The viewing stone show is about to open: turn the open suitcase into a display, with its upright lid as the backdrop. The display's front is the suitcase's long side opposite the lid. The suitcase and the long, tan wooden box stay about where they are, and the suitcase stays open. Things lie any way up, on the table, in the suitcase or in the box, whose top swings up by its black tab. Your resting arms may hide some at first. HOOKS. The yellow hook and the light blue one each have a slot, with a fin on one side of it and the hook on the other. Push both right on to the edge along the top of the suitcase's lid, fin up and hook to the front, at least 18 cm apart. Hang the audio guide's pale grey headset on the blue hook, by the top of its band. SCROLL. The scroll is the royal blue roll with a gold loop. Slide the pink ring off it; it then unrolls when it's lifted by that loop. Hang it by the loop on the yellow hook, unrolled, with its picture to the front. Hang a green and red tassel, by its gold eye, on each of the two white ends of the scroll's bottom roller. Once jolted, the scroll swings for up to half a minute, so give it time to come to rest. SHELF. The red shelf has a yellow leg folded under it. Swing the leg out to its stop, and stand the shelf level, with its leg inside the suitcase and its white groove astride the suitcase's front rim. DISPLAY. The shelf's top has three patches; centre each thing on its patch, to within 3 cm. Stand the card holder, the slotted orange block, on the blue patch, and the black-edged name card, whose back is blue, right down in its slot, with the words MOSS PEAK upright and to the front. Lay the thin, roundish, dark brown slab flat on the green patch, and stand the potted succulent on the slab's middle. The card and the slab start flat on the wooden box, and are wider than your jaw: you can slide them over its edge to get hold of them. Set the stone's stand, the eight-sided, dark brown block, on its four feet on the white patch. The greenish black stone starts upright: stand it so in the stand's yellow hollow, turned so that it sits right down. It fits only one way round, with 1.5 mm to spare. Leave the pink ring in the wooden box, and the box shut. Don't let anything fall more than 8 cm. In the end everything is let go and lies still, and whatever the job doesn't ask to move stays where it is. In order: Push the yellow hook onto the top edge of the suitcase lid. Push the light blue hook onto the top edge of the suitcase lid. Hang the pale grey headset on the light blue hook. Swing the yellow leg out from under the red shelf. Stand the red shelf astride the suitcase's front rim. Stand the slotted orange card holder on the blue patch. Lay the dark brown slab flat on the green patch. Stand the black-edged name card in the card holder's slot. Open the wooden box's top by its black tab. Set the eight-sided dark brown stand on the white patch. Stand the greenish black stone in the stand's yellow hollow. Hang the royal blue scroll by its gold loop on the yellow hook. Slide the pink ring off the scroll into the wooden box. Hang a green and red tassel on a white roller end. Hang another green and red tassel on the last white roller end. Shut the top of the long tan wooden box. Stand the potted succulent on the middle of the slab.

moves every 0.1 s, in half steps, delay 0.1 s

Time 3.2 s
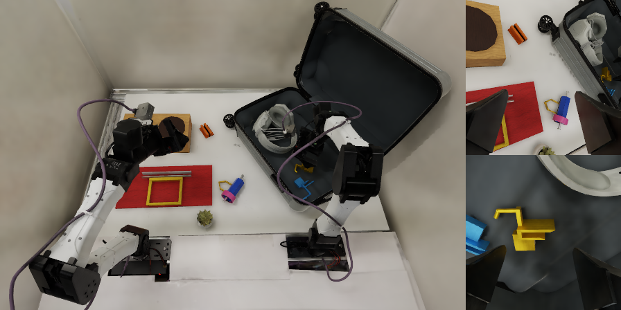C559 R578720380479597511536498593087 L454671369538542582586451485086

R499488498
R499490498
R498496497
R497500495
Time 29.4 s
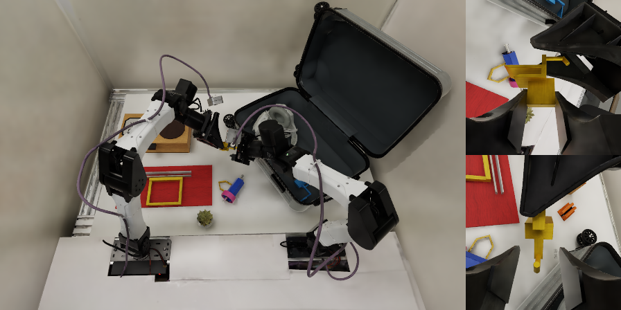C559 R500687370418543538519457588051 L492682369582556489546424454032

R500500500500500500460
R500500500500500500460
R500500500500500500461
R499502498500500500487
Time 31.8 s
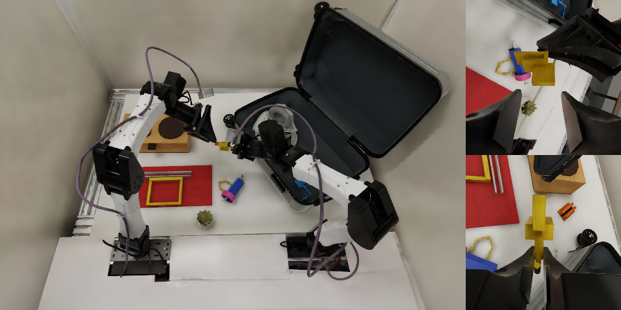C559 R500688371418543538519458589010 L482675372581558493548426453051

R505494513504504500490 L414482470504486511500
R510486529509510500490 L405478466511480515500
R512480541513514499490 L400470465517478518500
R518468561518522499490 L398472466521476520500
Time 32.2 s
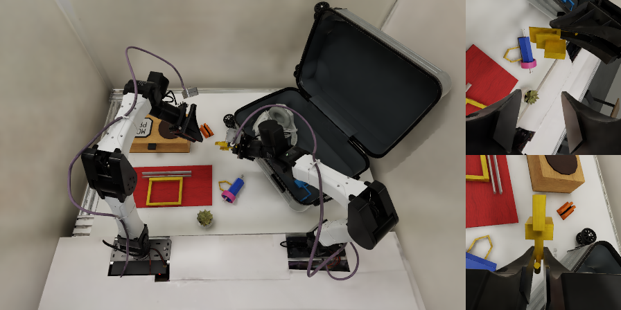C559 R501687372419543540521456588010 L470673369579561501556429458051

R523458577523526501490 L399482468520476523500
R525454580525528500490 L407496470514478524500
R532450590528532500490 L407500470514476524500
R539448593530536499490 L406502468515474526500
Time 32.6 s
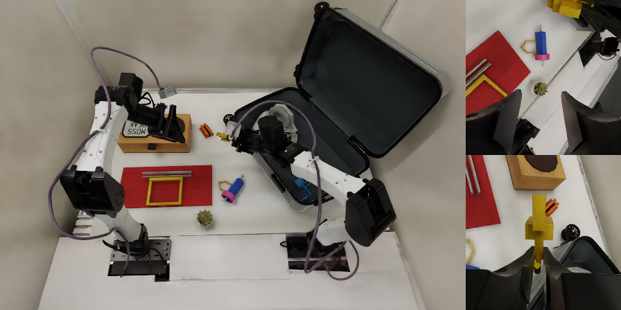C559 R502683380424540552529450581010 L456669366572567517567438459051

R537450585528532500490 L415504468514478524500
R542446587531536501491 L415500468518476527500
R546440589532538500490 L412500467518476529500
R543444579528534500491 L424506472514478524500
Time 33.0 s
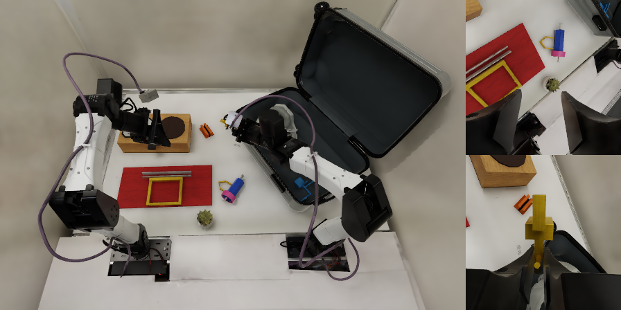C559 R506678390433534566540442571010 L444669361562572531578448465051

R549438583531536501490 L421504474516476528500
R554434584531538501490 L420506472517476530500
R549442574528534500490 L429510476513478527500
R554438575529538502491 L425506473517476530500
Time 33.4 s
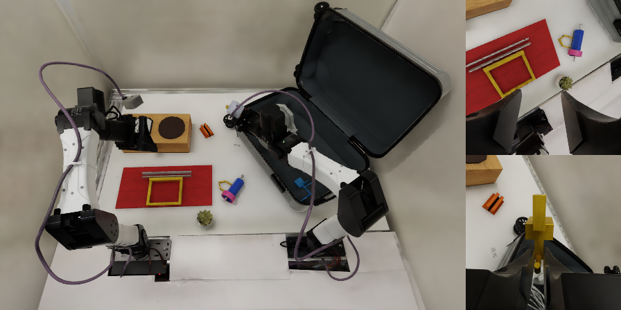C559 R510672400443526578550435558010 L434669356550575543587458473051

R558434575531540503490 L423504474518476531500
R555440565527536503490 L431508479513478527500
R563434567528540505490 L427506477515476531500
R568428567530542504490 L423506474514474533500
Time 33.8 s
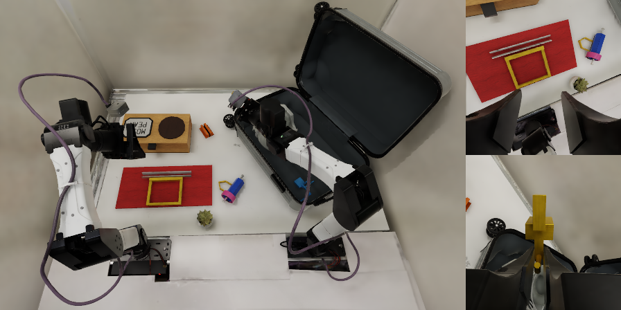C559 R515666408455518588557431544010 L425668351536577553593469481051

R560434558527536503490 L434508480511478528500
R567432558528540505490 L429502476512476533500
R574432557528542505490 L425502473513474534500
R563440547524536505490 L435506479510478529500
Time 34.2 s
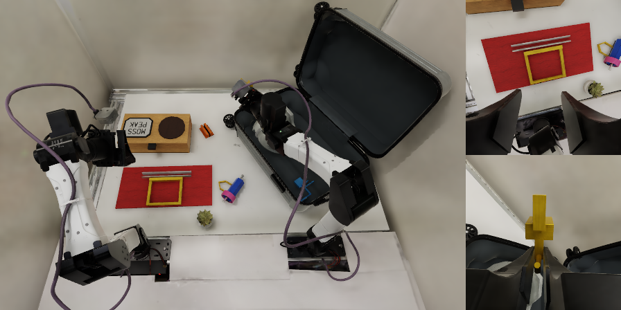C559 R521659415469508595564428527010 L417668346520577561598481491051

R571436549526540506491 L431504472510474534500
R579432547527544508490 L428502470512472537500
R567442538525536507491 L435504479508476530500
R576438537526540509491 L452502488506484522500
